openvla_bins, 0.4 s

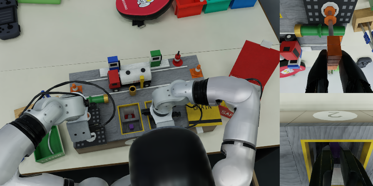R 61 92 841, 0 46 89, -98 16 -8, 11. L -166 29 737, -10 0 100, -98 17 -10, 13. Camera 849, 0 -47 -88

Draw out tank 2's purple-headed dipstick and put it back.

127 114 100 128 128 127 4 128 128 128 128 128 128 0
